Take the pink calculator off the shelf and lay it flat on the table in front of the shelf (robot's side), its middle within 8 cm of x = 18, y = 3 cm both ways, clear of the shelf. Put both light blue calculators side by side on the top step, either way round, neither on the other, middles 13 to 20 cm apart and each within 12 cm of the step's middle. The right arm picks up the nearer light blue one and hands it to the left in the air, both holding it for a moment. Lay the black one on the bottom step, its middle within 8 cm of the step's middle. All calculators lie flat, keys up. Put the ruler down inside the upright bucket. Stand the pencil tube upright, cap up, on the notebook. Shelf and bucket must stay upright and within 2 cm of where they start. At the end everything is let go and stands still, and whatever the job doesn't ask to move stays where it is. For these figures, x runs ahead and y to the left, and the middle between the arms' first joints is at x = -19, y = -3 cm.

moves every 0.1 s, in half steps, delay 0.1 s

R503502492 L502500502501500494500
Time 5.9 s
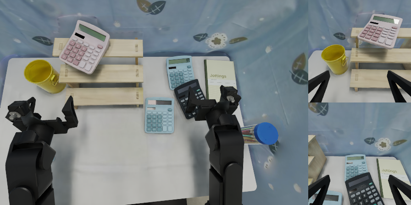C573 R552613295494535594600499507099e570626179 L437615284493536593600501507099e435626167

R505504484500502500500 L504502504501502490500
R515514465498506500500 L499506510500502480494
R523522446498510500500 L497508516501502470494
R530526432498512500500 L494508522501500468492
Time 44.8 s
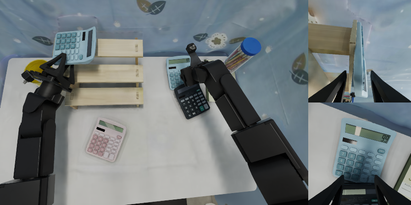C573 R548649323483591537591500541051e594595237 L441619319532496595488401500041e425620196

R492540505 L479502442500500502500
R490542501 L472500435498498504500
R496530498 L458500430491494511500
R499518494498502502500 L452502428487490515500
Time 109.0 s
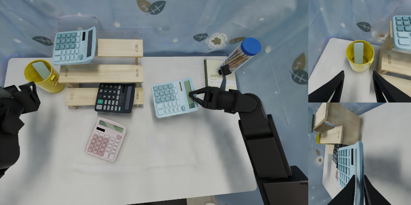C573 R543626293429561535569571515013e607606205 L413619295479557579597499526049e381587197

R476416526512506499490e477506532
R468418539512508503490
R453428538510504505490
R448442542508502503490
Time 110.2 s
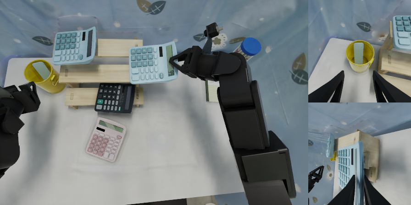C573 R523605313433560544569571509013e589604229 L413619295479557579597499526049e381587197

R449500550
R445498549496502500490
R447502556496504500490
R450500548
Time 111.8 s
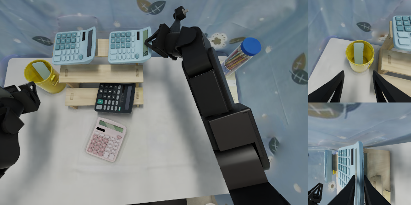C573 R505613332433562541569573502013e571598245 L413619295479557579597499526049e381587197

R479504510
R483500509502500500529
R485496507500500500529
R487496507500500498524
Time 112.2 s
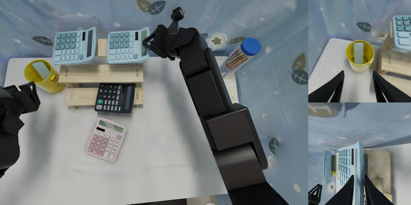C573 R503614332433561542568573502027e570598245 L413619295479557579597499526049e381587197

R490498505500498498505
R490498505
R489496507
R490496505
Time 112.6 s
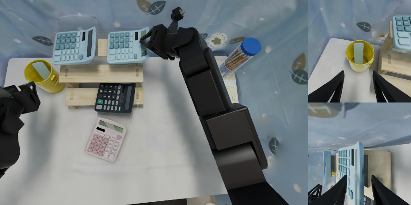C573 R503614333433562542568573502041e570598245 L413619295479557579597499526049e381587197

R494496503
hold
hold
hold
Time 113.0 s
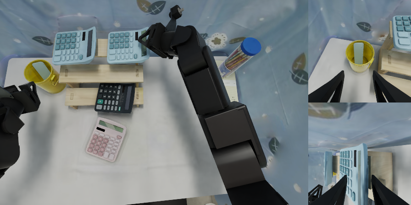C573 R502613333433562541569573503041e569597246 L413619295479557579597499526049e381587197

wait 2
R506498499
R512496497
R529484490
R544472484
R563458473
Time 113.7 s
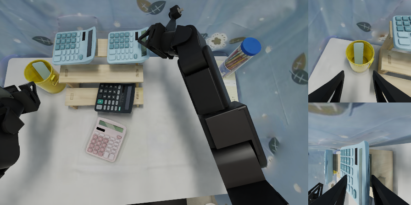C573 R502612332432562540569573503041e570597246 L413619295479557579597499526049e381587197

R577454467
R568464452
R557472445
R543482446
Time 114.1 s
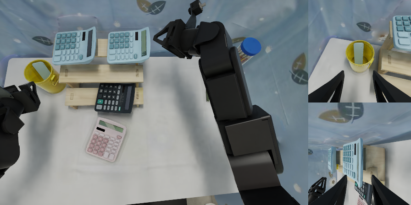C573 R515603326433562541569572503041e579597242 L413619295479557579597499526049e381587197

R543484450
R538486453
R538490457
R531494463
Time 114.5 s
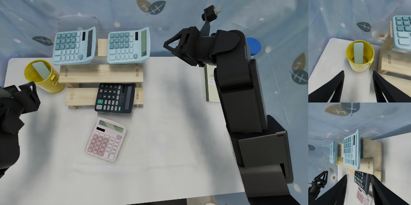C573 R521599319433562541569572504041e586599237 L413619295479557579597499526049e381587197

R525496468
R518500477
R518502479
R518504477e532494483
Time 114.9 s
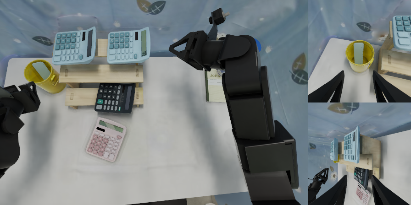C573 R524597315433562542569572505041e590600234 L413619295479557579597499526049e381587197

R522504476e536494483
R524506478
R512504477
R510506475
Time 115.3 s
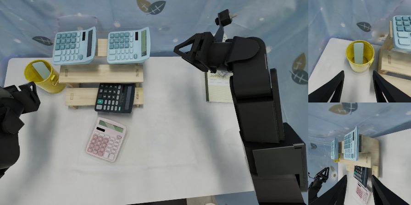C573 R527596313433561542569572504041e593598233 L413619295479557579597499526049e381587197

R512508481
R511508485
R509508487
R509508489
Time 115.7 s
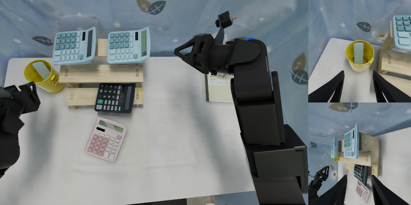C573 R527596312433561542569572504041e594599232 L413619295479557579597499526049e381587197

R509510489
R509510489
R507506491
R502502496
hold
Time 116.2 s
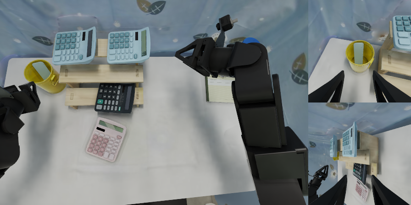C573 R528597311433562541569572504041e595599231 L413619295479557579597499526049e381587197

hold
hold
hold
hold
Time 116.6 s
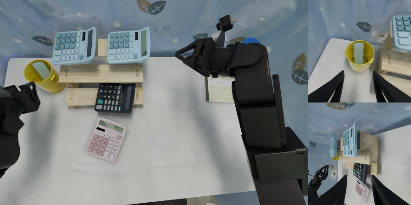C573 R528597310433562541569572504041e595599231 L413619295479557579597499526049e381587197

hold
hold
hold
hold
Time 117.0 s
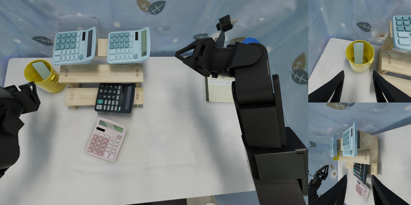C573 R528597310433562541569572503041e595599231 L413619295479557579597499526049e381587197

hold
hold
hold
hold
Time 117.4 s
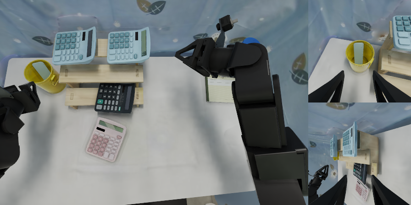C573 R528597310433562541569572503041e595599231 L413619295479557579597499526049e381587197

done
